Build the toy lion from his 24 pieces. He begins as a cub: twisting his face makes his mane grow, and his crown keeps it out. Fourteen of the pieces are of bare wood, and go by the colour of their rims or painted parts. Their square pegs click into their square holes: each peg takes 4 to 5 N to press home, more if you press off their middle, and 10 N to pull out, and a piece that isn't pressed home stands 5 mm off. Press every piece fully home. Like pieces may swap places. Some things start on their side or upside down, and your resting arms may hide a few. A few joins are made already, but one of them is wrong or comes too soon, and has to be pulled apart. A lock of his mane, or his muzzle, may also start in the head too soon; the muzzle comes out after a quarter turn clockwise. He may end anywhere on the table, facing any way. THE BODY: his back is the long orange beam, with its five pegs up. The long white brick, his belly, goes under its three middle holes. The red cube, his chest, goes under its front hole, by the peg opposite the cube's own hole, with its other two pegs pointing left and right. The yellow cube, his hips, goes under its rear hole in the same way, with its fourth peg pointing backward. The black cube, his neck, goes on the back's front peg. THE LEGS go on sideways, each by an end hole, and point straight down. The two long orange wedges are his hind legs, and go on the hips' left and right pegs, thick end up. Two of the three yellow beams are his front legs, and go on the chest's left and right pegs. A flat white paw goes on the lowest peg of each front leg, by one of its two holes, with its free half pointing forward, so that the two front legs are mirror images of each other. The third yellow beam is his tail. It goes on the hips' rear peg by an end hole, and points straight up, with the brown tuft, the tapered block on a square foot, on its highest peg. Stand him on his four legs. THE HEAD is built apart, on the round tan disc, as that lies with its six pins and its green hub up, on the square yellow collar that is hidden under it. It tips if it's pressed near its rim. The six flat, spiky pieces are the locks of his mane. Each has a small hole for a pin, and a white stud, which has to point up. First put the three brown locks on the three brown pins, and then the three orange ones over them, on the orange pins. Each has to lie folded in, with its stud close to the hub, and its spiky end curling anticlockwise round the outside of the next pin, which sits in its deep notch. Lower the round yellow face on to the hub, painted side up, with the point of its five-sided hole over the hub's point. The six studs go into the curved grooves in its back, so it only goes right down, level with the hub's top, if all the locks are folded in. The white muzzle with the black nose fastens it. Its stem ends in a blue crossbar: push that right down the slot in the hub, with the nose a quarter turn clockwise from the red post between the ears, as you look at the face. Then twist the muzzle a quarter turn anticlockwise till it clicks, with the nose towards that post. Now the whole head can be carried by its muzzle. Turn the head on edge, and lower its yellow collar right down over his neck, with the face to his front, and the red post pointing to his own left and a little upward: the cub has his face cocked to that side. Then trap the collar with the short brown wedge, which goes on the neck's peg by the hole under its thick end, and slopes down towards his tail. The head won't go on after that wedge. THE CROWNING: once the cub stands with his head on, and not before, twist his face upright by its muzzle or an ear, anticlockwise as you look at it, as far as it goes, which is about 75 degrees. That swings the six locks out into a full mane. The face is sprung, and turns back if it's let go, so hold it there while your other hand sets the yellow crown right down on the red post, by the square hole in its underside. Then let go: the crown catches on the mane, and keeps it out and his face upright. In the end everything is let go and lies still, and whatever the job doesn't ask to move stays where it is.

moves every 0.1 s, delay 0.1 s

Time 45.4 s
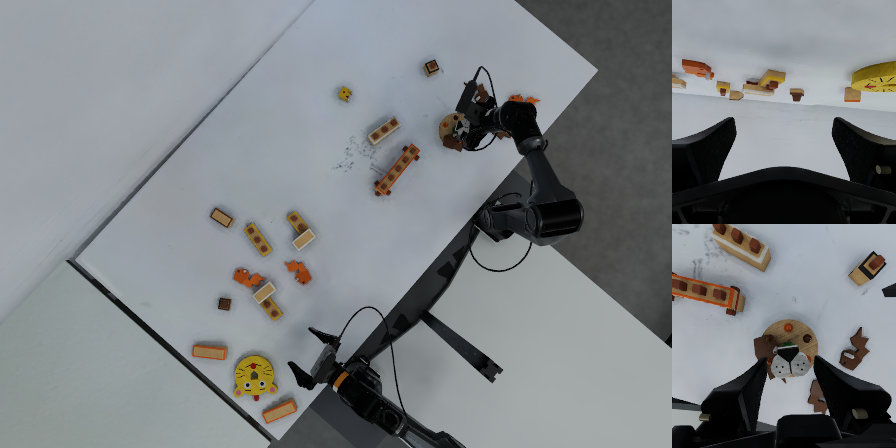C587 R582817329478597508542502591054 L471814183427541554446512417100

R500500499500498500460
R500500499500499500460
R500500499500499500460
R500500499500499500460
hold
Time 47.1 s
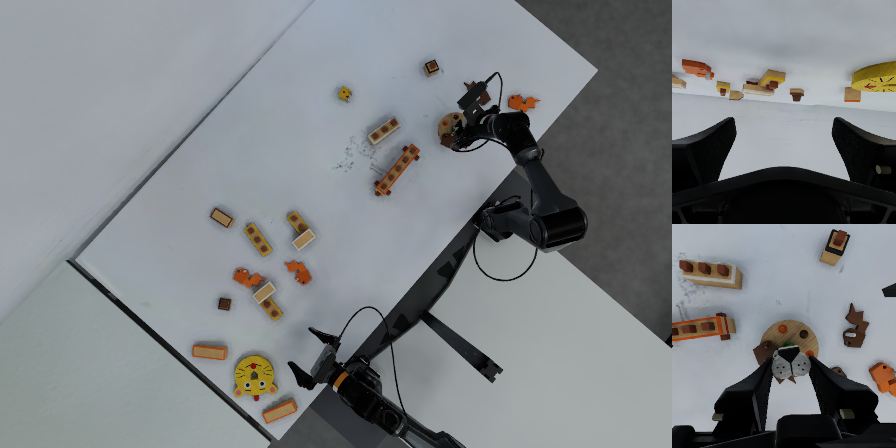C587 R581817330482597516575503566045 L471814183427541554446512417100

R501502499500524500490
R500502499500524499490
R501502499500524499490
R501502499500524499490
R501501499501524500490
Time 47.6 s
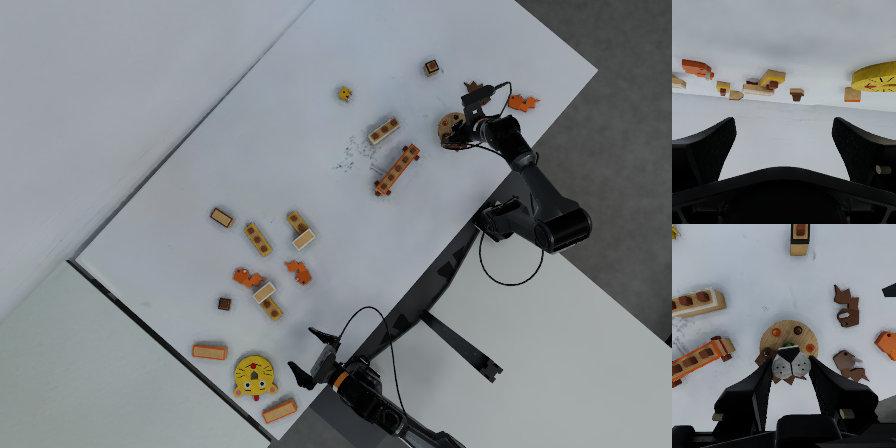C587 R580817330489597521592502539045 L471814183427541554446512417100

R501501499501524499490
R501502500500524499490
R501502500500524499490
R501502500500524499490
R501502501499524499490
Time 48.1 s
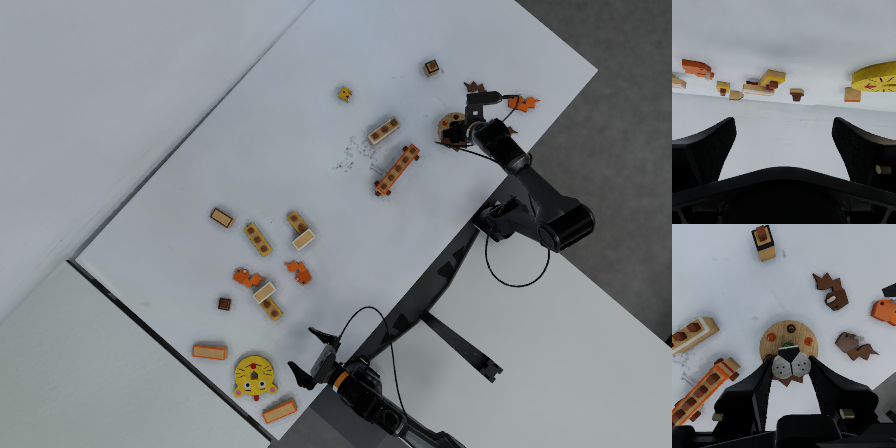C587 R580817331496597525600502507045 L471814183427541554446512417100

R501502501499524499490
R501502501499524499490
R501502501499524498490
R502502501499517498490
R502501501500510498490
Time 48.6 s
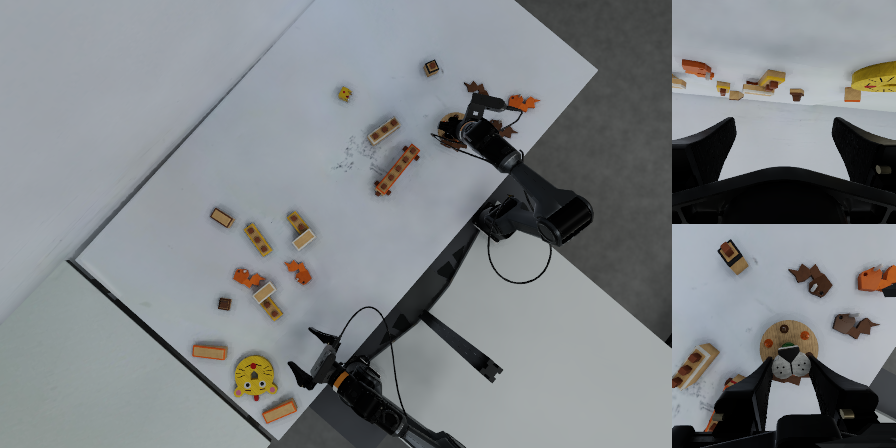C587 R579817332504597524597502476045 L471814183427541554446512417100

R502501501500504498490
R502502501
R500500500500500500490
hold
hold
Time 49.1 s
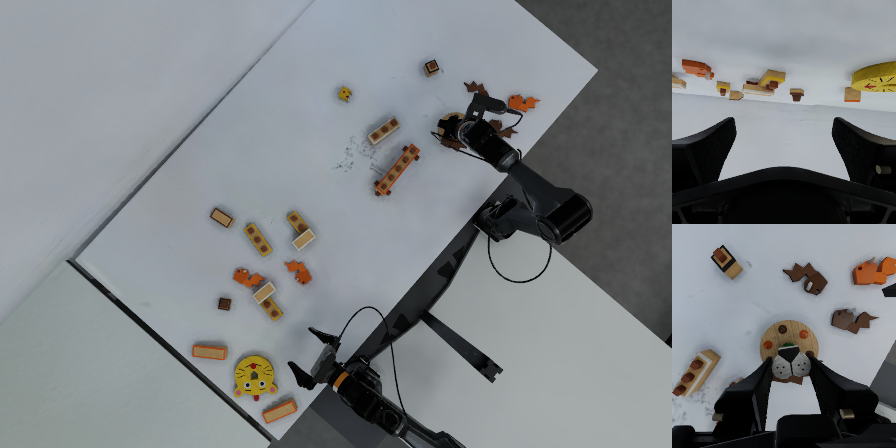C587 R579817332505597524596503471045 L471814183427541554446512417100

hold
hold
hold
hold
hold
hold
R500499500
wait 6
R500499500500500500517
R500499500500500500517
R500499500500500500514
R499498501
R499498502
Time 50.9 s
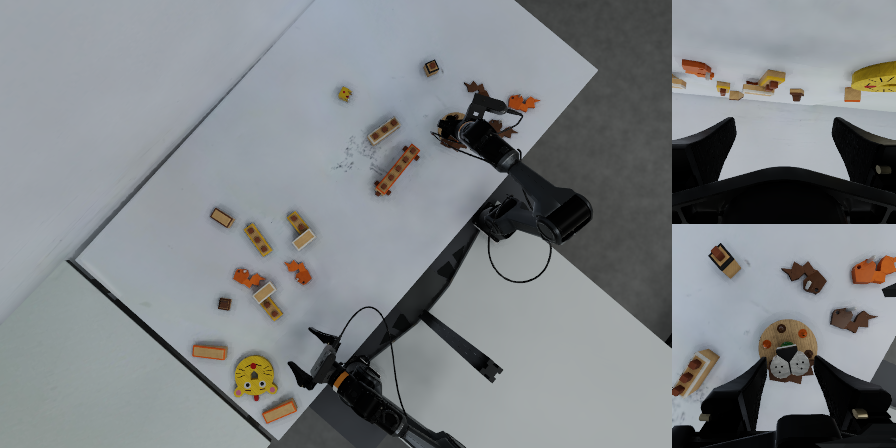C587 R580817332505597523596502471061 L471814183427541554446512417100

R499498502
R499498502
R498498502
R498498502
R499498502
R499499502
R499499502
R499499502
R499499502
R499499501
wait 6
R499499501500496500500
R499500502500492499500
R499500502499488498500
R498501502499487498500
R499501502500492499500
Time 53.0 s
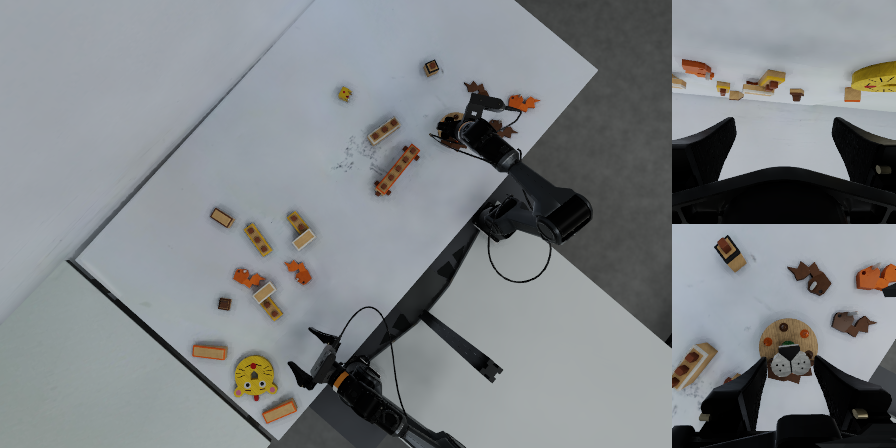C587 R579817331505597522598500480061 L471814183427541554446512417100

R499500502500496500500
R499500502500499501460
R500501502500500501460
R500501502501500501460
R500500502501500501460
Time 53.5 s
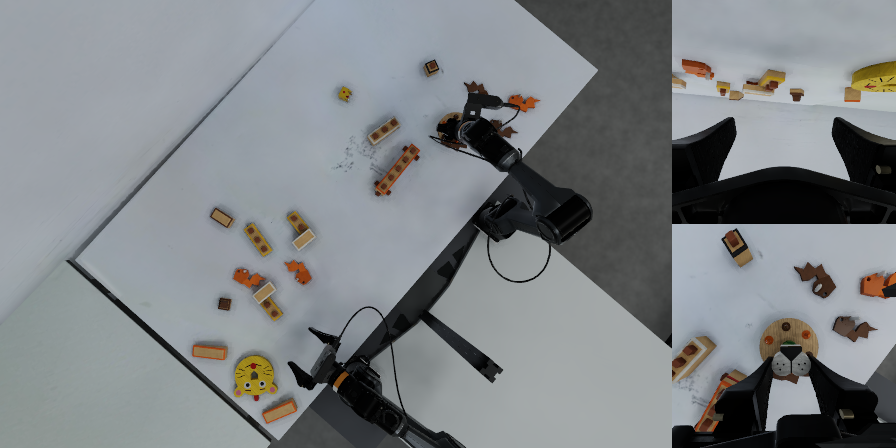C587 R579817331504597522599499486045 L471814183427541554446512417100

R500500502501501501460
R500501502501500501460
hold
hold
hold
hold
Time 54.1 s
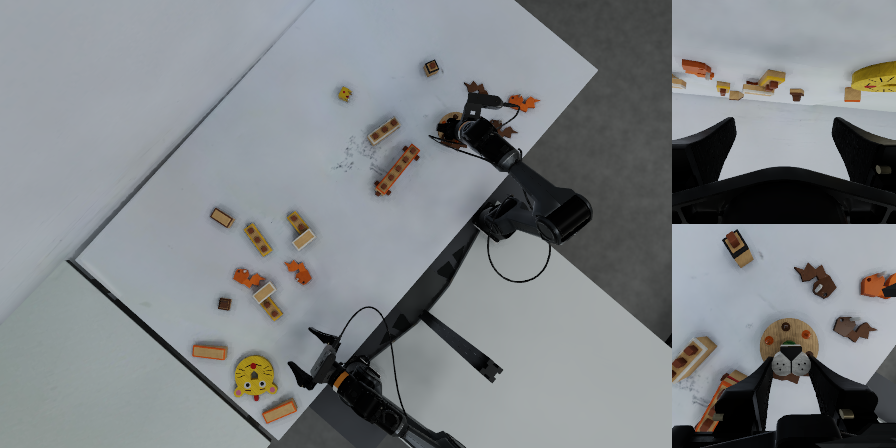C587 R579817331504597522599499486045 L471814183427541554446512417100

hold
hold
hold
R500500499499508500490
R500502499499515500490
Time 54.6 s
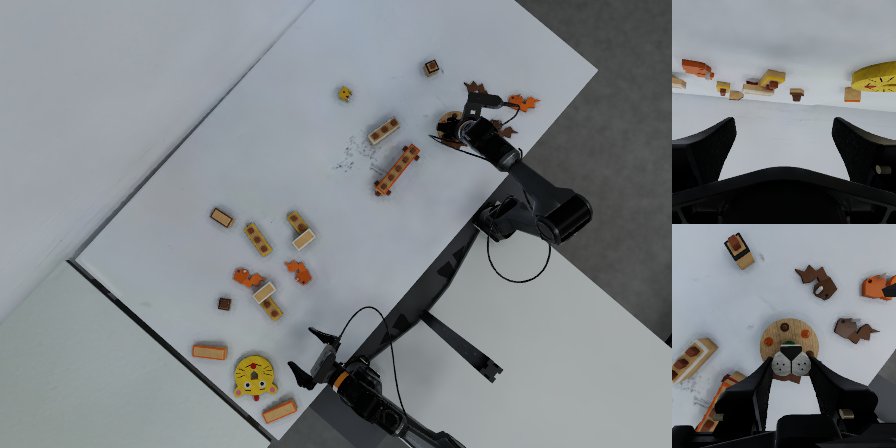C587 R579817332503597523599500485045 L471814183427541554446512417100

R499503500499521500490
R500503501499522499490
R501503500499515498490
R501503499499509498490
R502503499499504497490
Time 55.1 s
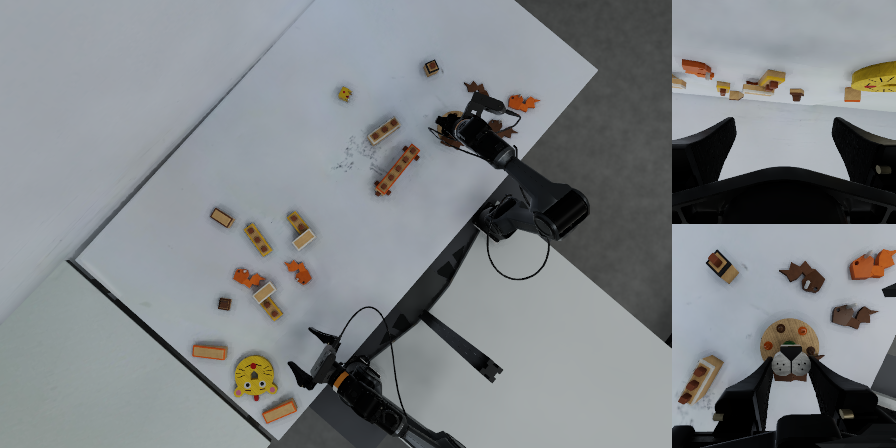C587 R578817333507597523593502463045 L471814183427541554446512417100

R502504499499502498490
R500500500500500500490
hold
hold
hold
hold
hold
hold
hold
hold
R500499500
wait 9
R500499501501500500517
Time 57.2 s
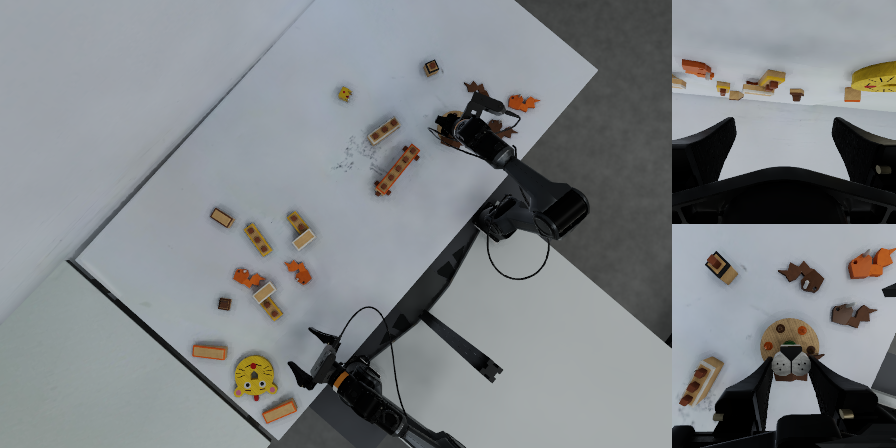C587 R578817333507597523593502462045 L471814183427541554446512417100

R500499500501500500517
R500499500501500500515
hold
hold
hold
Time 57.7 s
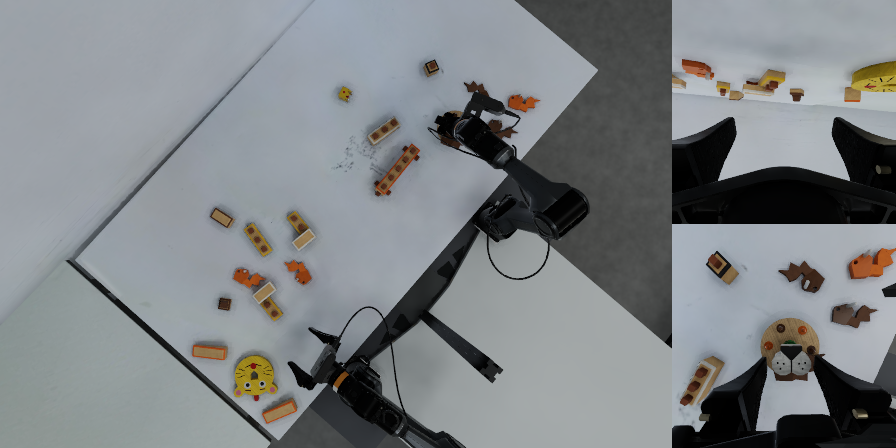C587 R578817333507597523593502463061 L471814183427541554446512417100

hold
hold
hold
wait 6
R500489498500498500500
R499477497500496499500
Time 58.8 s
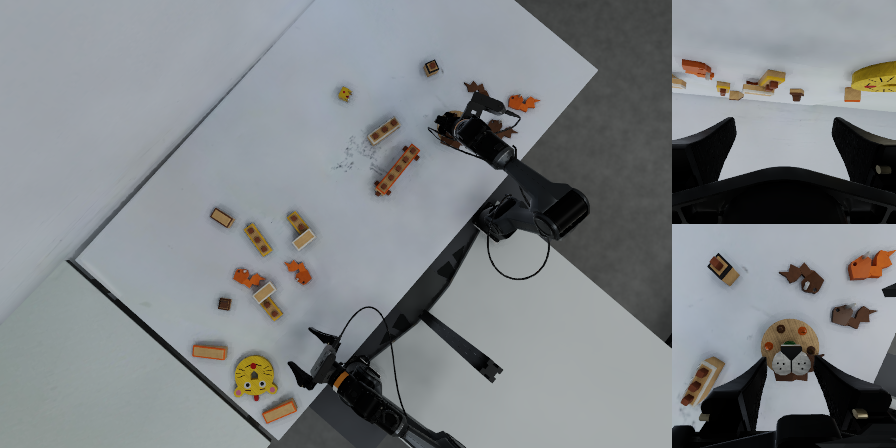C587 R578817333507597524593502463061 L471814183427541554446512417100

R498471498501490498500
R497470499501484497500
R497473499502480496500
R497474500502478495500
R498475500502477495500
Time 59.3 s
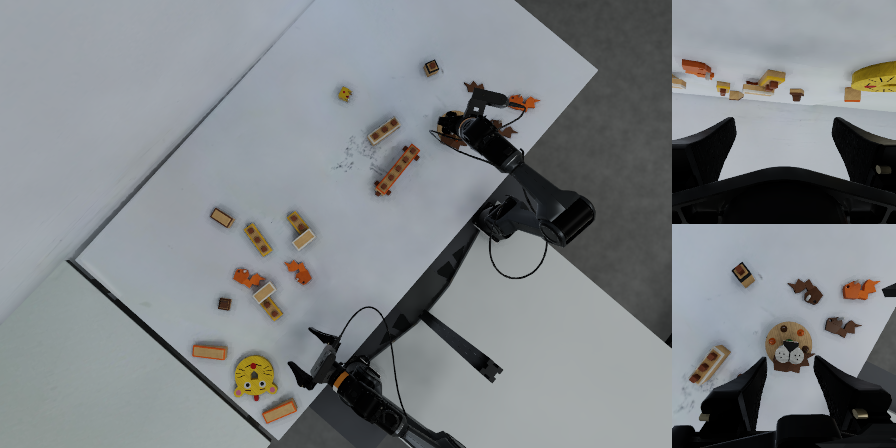C587 R578806332507596527598499479061 L471814183427541554446512417100

R498475500503476495500
R498475499503476494500
R498475498503477494500
R498478499503477494500
R499480499503477493500
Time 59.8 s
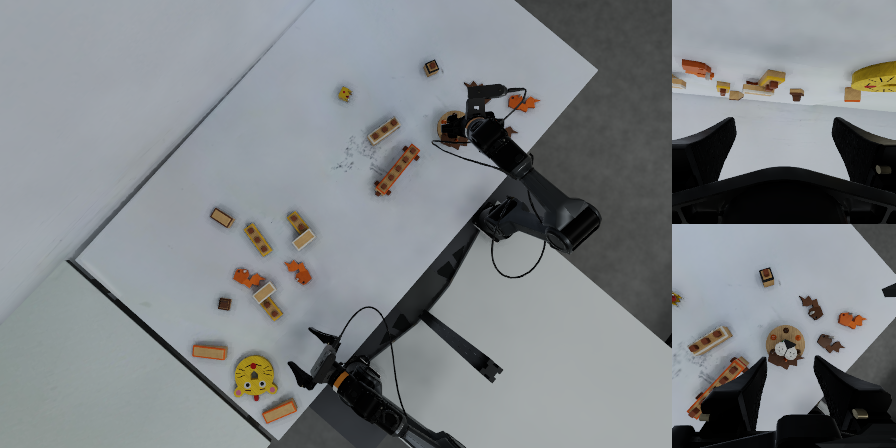C587 R578797331505594533599491510061 L471814183427541554446512417100

R499486499502477492500
R499491500502477491500
R498495500501477490500
R498496501501477490500
R499497501501478489500
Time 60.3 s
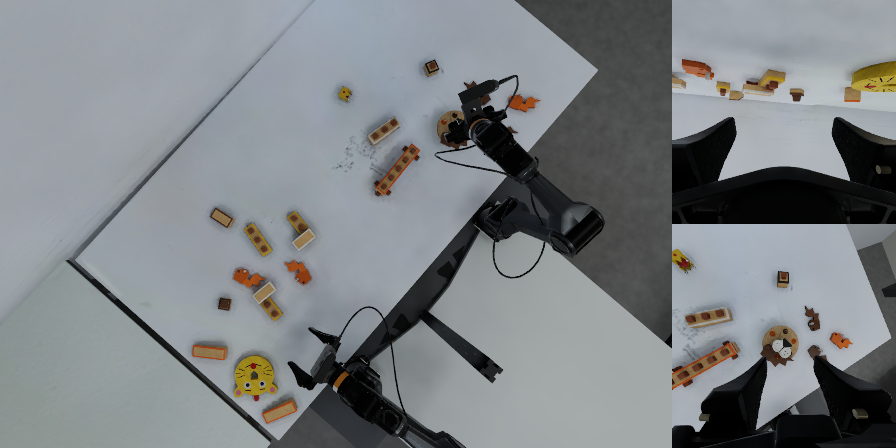C587 R578794330505593536590480539061 L471814183427541554446512417100

R499497501502478489500
R499497501502478489500
R499497501501478489500
R499499501501478489500
R499499501501477489500
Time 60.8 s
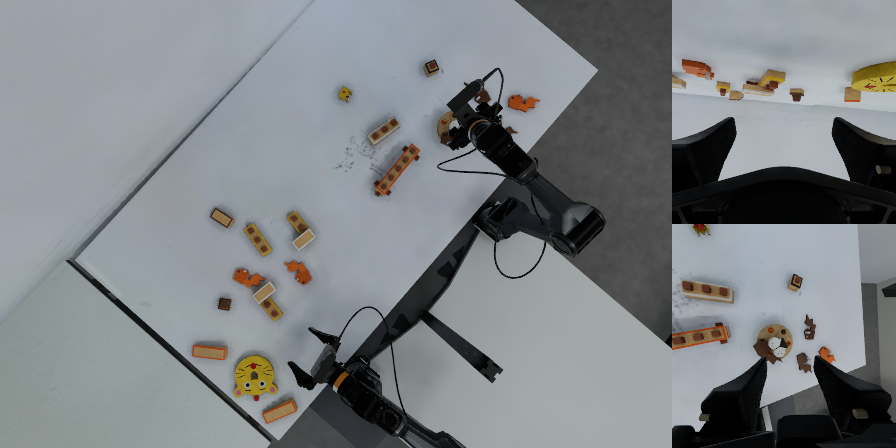C587 R578793330508592539570467563061 L471814183427541554446512417100

R499499501501477488500
R499500500501477488500
R499501500500478488500
R500501500500478488500
R500501500500478488500
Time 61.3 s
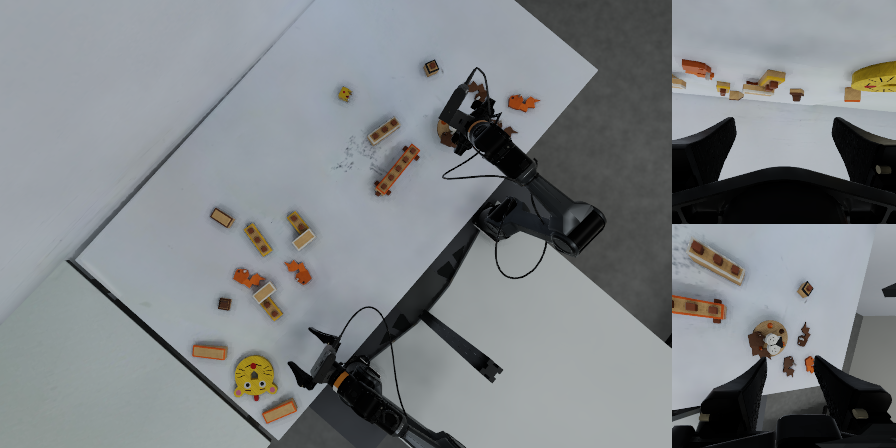C587 R578793329509590543542458580061 L471814183427541554446512417100

R500501500500478488500
R500501499500478488500
R500500499500478488500
R500500499500478488500
R500501500500478488500
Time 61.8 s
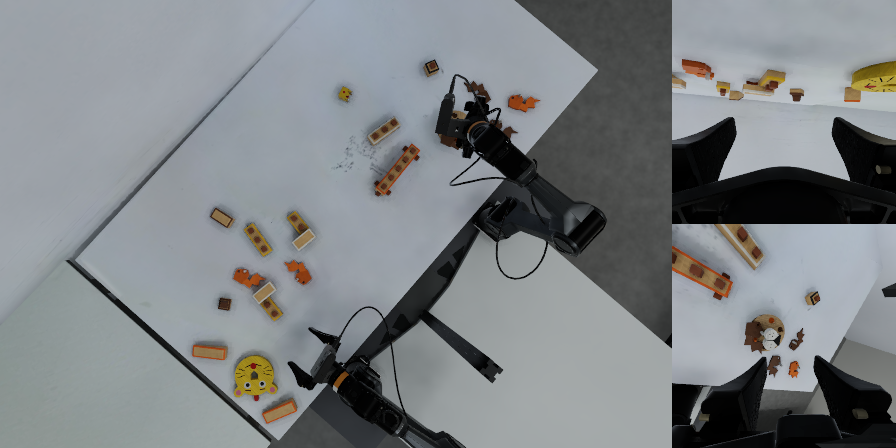C587 R579793329510589546510454588061 L471814183427541554446512417100

R500501499500479488500
R499501499500479488500
R499501499500478488500
R500501499500478488500
R500501499500478487500
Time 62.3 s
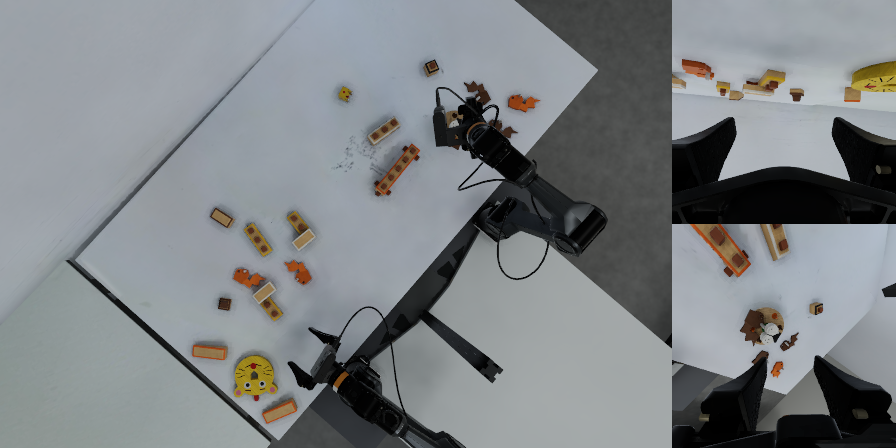C587 R579793329510587549477455586061 L471814183427541554446512417100

R500501500500478487500
R499504500500479487500
R499506500499479487500
R499513500498480486500
R498518501497481485500
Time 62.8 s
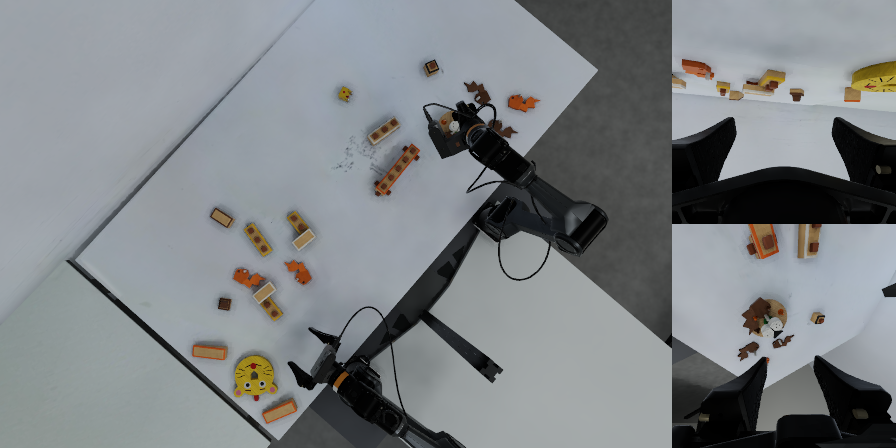C587 R581794329510585551446462575061 L471814183427541554446512417100

R497523502496481484500
R496526502495481484500
R497526501495481484500
R497526501495481484500
R497518501496486489500
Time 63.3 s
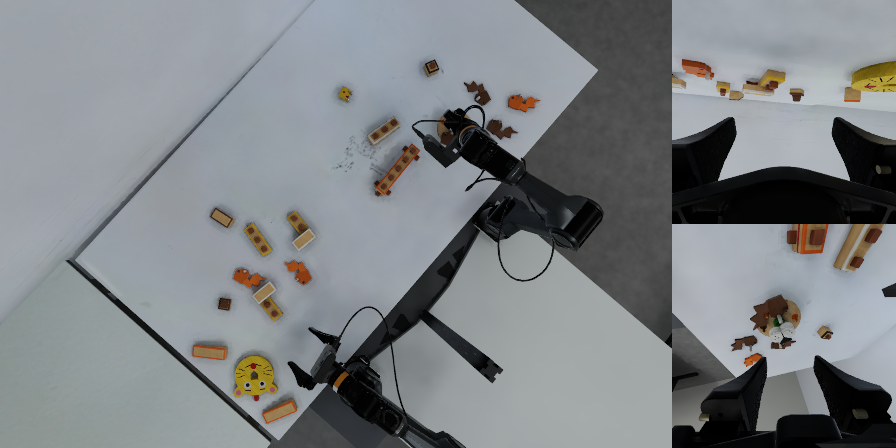C587 R582802329515585550423479560061 L471814183427541554446512417100

R498517500496488490500
R498516500496489491500
R499517500496488491500
R498513500497491494500
R498511500498493495500
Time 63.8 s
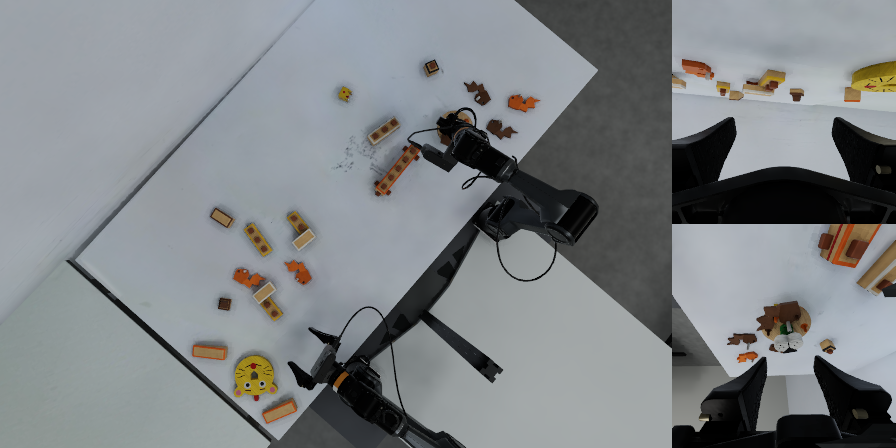C587 R582807329519586548413492548061 L471814183427541554446512417100

R499511501498494495500
R499513501497494495500
R499514501497494495500
R499513501497494495500
R500510500498495496500
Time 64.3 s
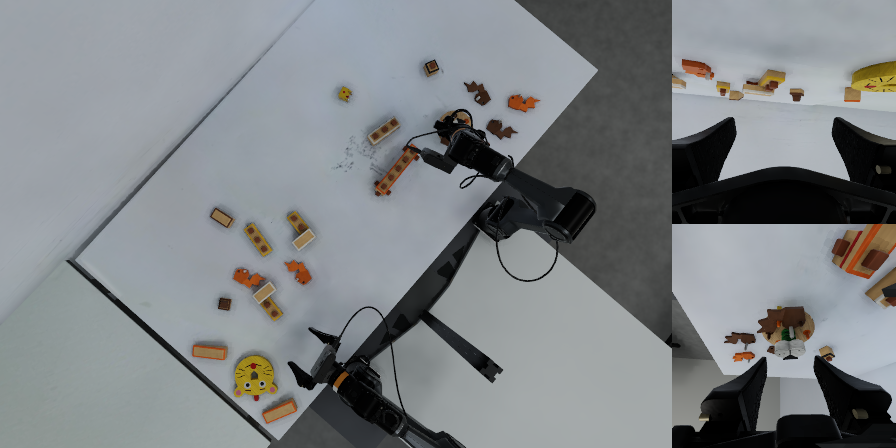C587 R582810329520586548409497542061 L471814183427541554446512417100

R500507500499497498500
R499506500
R499504501
R499504500
R499504500
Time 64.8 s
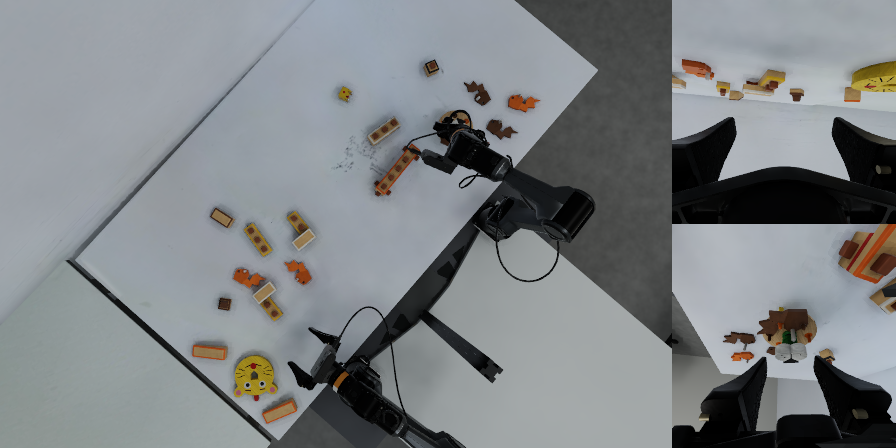C587 R583811329520585548408499540061 L471814183427541554446512417100

R499504500
R499504500
R499503500
R499503500
R500502500
R500502500
R500502500
R499502500
R499502500
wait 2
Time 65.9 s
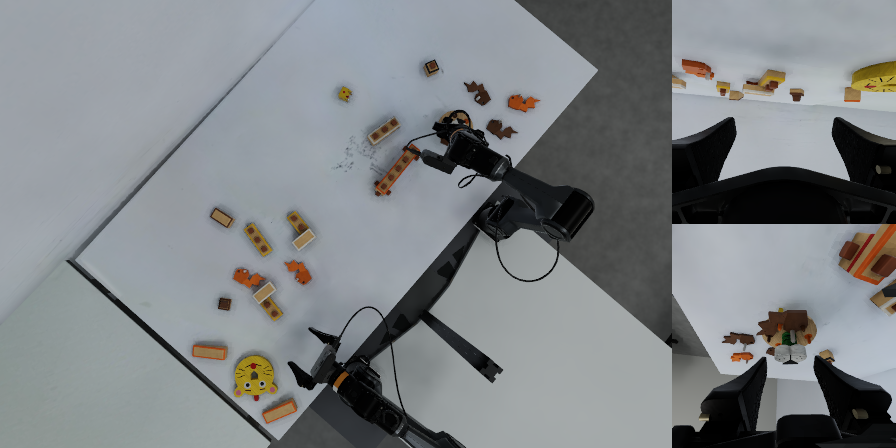C587 R582812329520585548408500539061 L471814183427541554446512417100

hold
R501505502
R501508503
R501507502
R501507503
R502507504
R502508504
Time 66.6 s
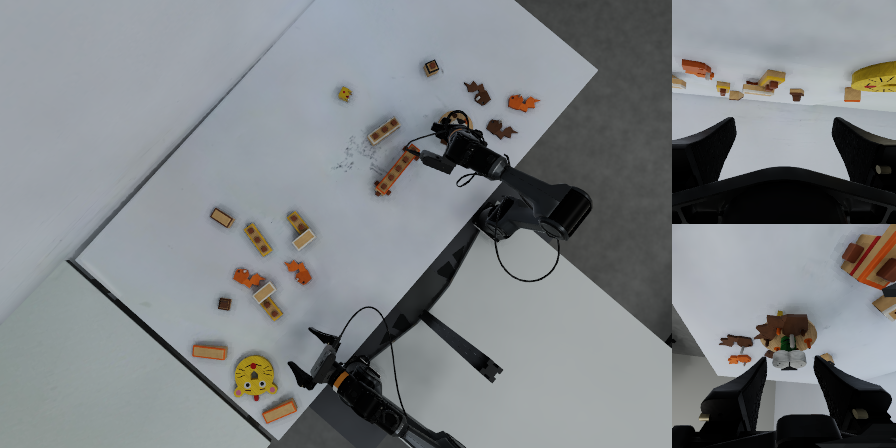C587 R582815329520586548407500538061 L471814183427541554446512417100

R502507504
R502506503
R502503503
R502502502
R501500501501501500460
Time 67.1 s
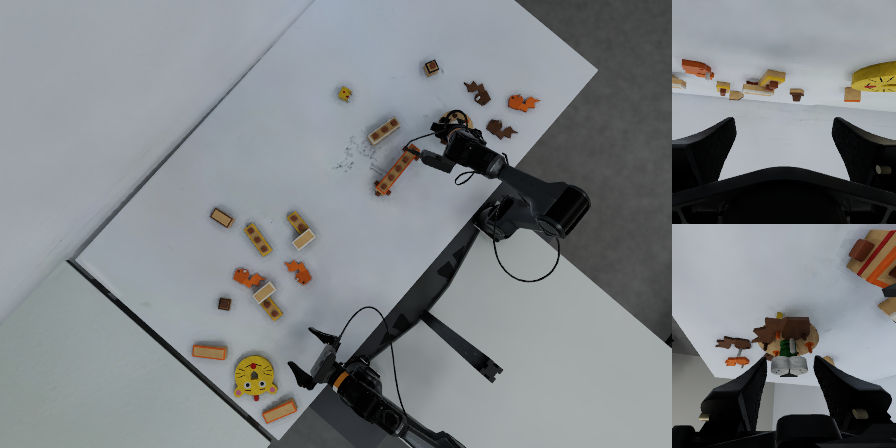C587 R582817331519586548407501537061 L471814183427541554446512417100

R501500501501501500460
R501500501500501501460
R501500500500501501460
R501500500500501501460
R501500500500501501460
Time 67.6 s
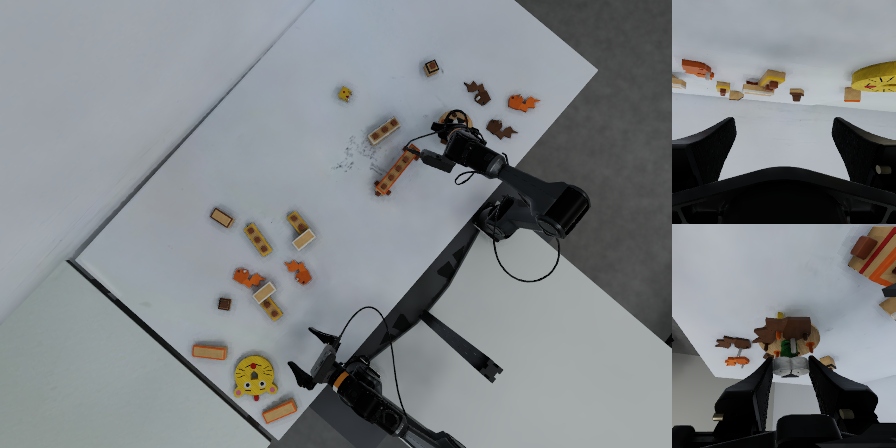C587 R582817331520586548407501537045 L471814183427541554446512417100

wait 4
R501500500500499501490
R501500499500496500490
R501500499500494500490
R501500499500493500490
R501498499500495500490
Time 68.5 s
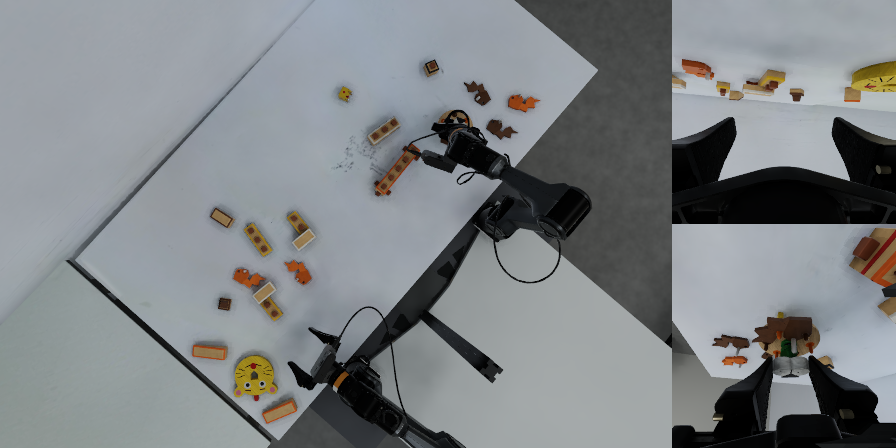C587 R583817331517585549406500533045 L471814183427541554446512417100

R500496499500497500490
R500494499
R500493499
R500492499
R500490500
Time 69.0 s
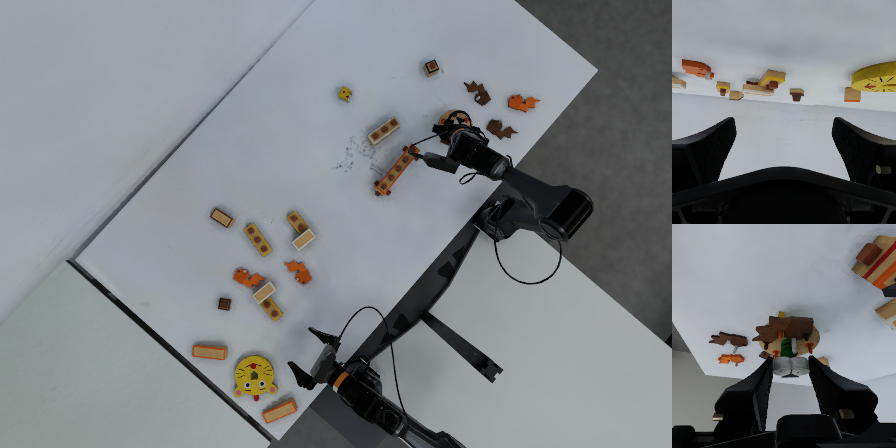C587 R583817331515585550404500529045 L471814183427541554446512417100

R499491500
R499492500
R499493500
R499494500
R499494500
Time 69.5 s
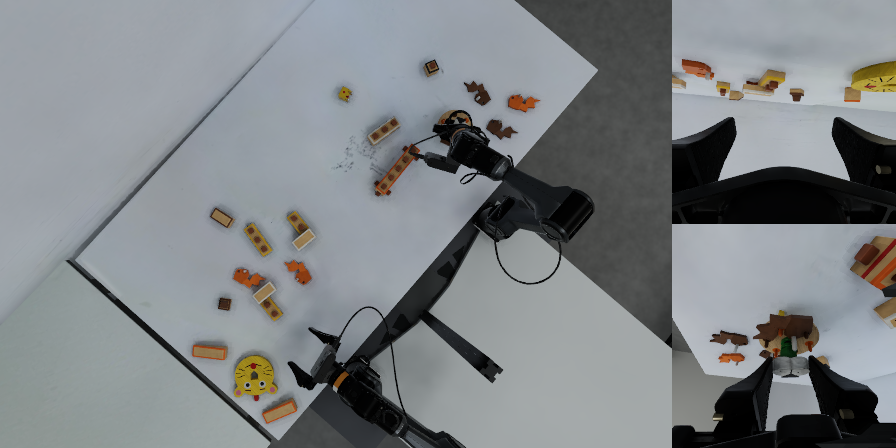C587 R583816331515586550404500529045 L471814183427541554446512417100

R499495500
R499496500
R499496500
R499496500
R499496500
R499496500
R499497500
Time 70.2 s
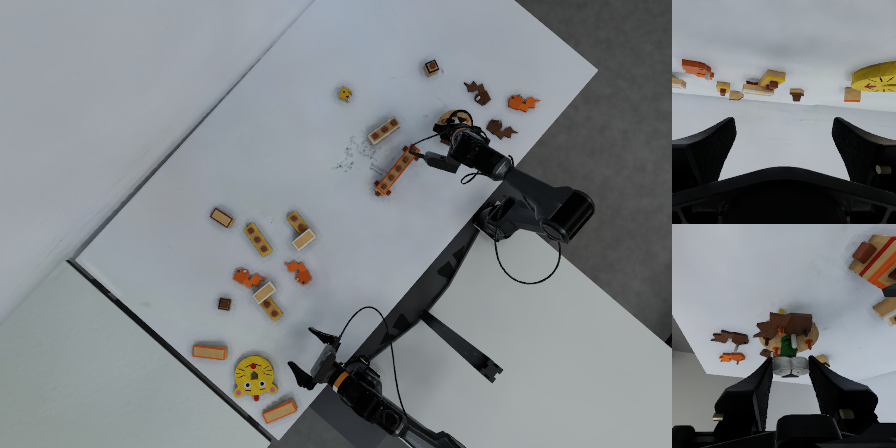C587 R583815331515585550404500530045 L471814183427541554446512417100

hold
hold
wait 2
R500496500
R500492500
R500489500
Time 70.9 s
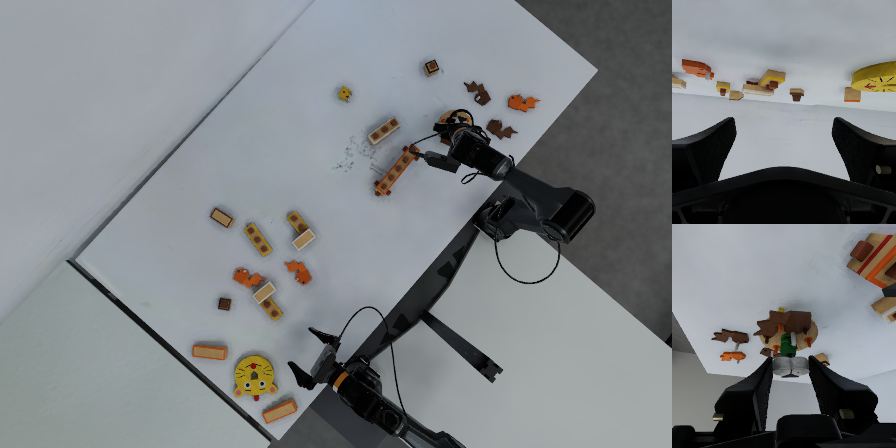C587 R583814331515585550405499530045 L471814183427541554446512417100

R500489500
R500489500
R500489500
R498485504501503503490
R495481508502507507490
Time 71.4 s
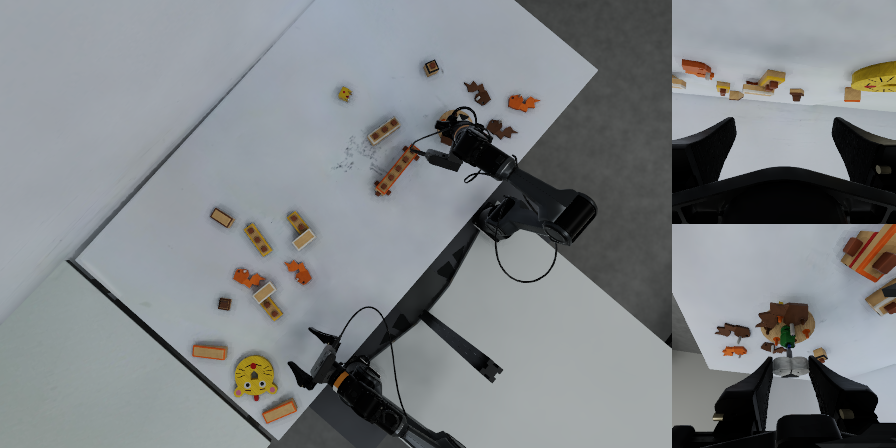C587 R583809331515585550405499530045 L471814183427541554446512417100

R493480513503511511490
R493481517503515513490
R493483519504517515490
R492484521504518515490
R492487521503518515490
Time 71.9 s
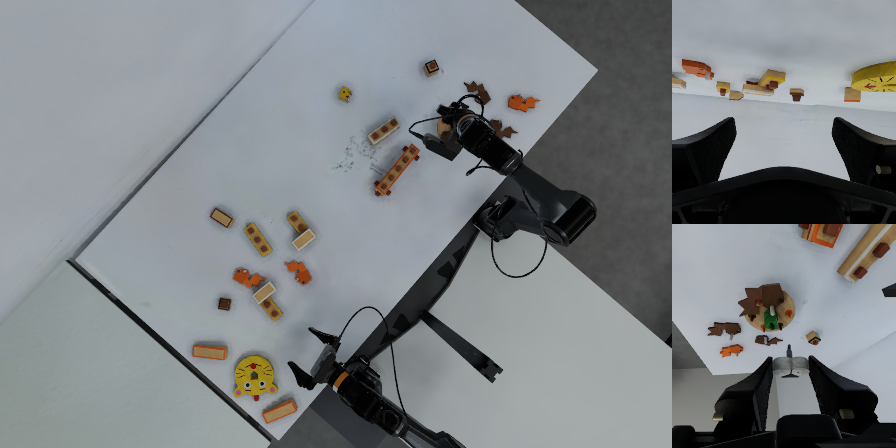C587 R579800337509585552412483544045 L471814183427541554446512417100

R490488521503517516490
R487495518501515518490
R483502515498512519490
R479510511496510520490
R476515509494510521490
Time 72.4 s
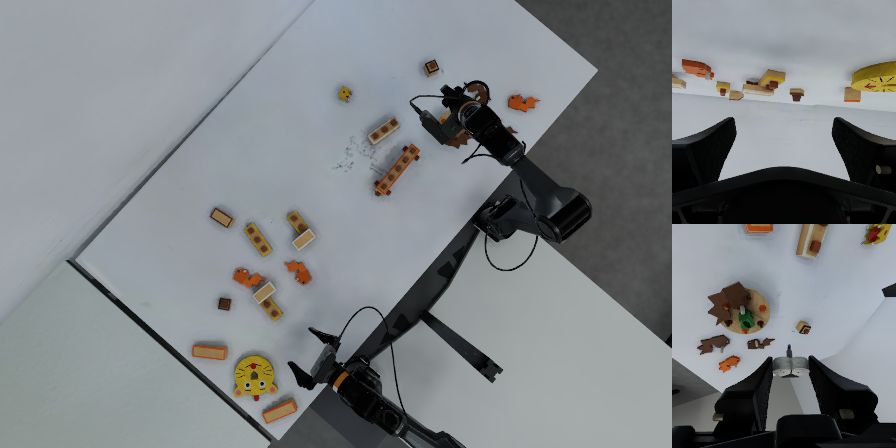C587 R575797343502585552429465560045 L471814183427541554446512417100

R476515509494510522490
R477516510494511522490
R480515511495511522490
R482514512495512521490
R485513514495513520490
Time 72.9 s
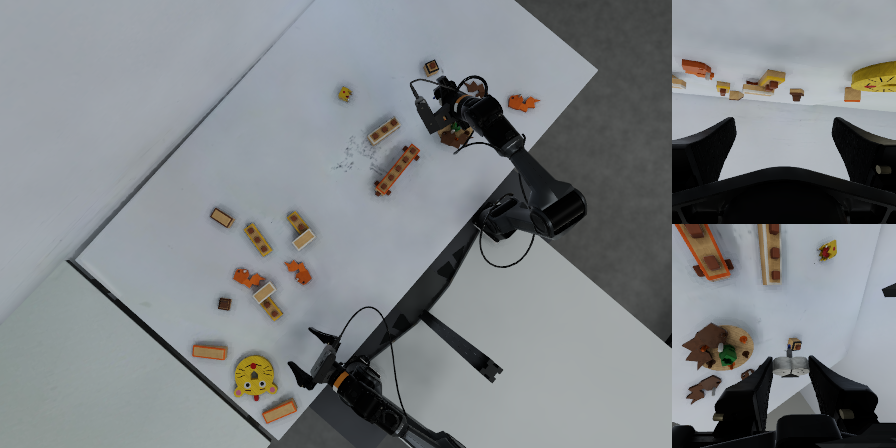C587 R565801346483587547450451572045 L471814183427541554446512417100

R487511515496514520490
R490509517496515519490
R493508519497516519490
R496507521497517518490
R499507522498518518490
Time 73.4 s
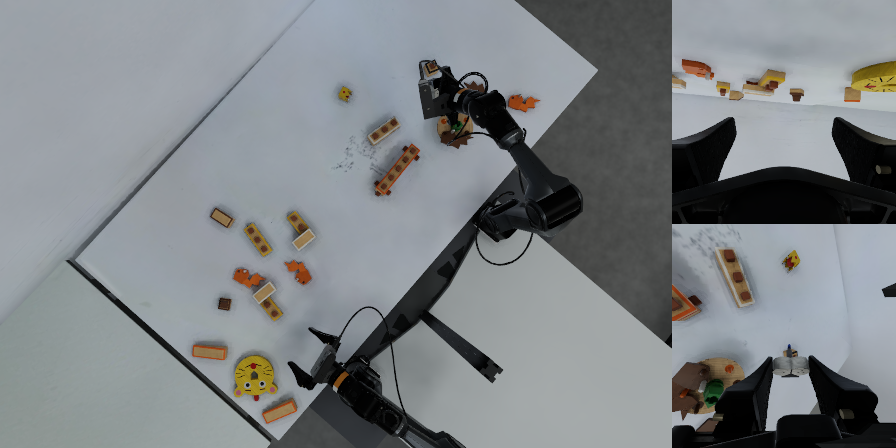C587 R559803351469582547477445581045 L471814183427541554446512417100

R502507523498518517490
R505506524498519517490
R509506525498520516490
R511506526499520516490
R515507526499521515490
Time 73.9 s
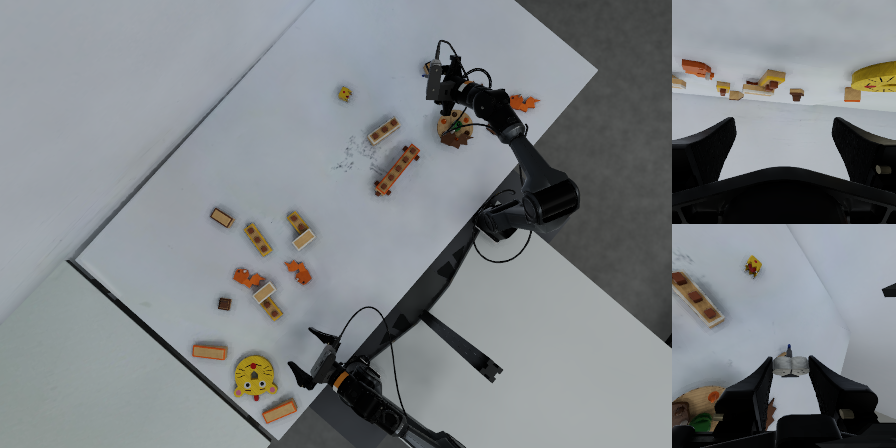C587 R558803360462575554510446583045 L471814183427541554446512417100

R518507525499521514490
R521507525499521512490
R524508525499521512490
R527509524499522511490
R530510523499523511490
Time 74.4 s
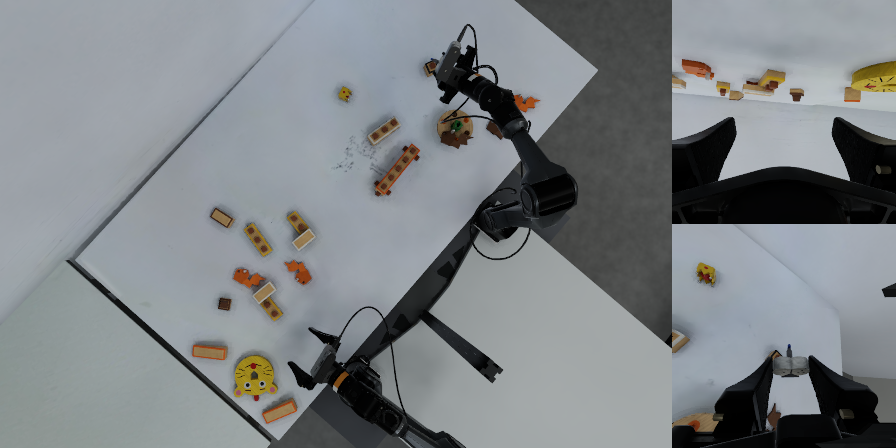C587 R564803370464569563542451577045 L471814183427541554446512417100

R533512521499523510490
R535514520498524509490
R539519518498524506490
R542523517498525504490
R533520511498518502490
